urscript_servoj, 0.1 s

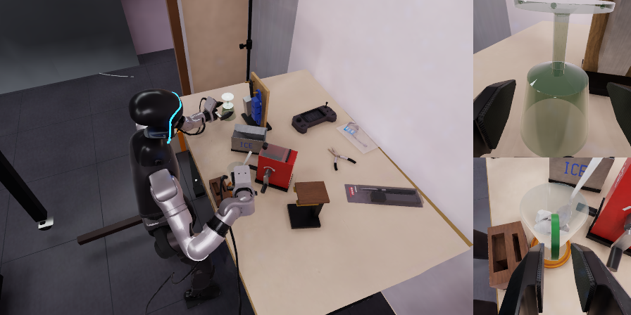R joints -21 -56 -8 -28 31 45 68, 244 -105 139, 22 83 -52, 97 -25 0, 24. L joints -26 57 -43 38 -78 -37 7, 360 370 59, 96 27 -8, 27 -96 0, 81. Camera 29 -636 965, 23 60 -77, 93 -36 0
servoj([-0.3588, -0.9748, -0.1419, -0.4835, 0.5495, 0.7890, 1.1916]) # right
rq_move(180) # right
servoj([-0.4506, 0.9986, -0.7505, 0.6698, -1.3547, -0.6395, 0.1166]) # left
rq_move(3) # left

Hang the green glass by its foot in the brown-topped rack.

servoj([-0.3374, -0.9986, -0.1925, -0.4568, 0.5691, 0.7706, 1.2414]) # right
rq_move(179) # right
servoj([-0.5061, 0.9626, -0.7469, 0.7654, -1.3648, -0.6042, 0.0710]) # left
rq_move(1) # left
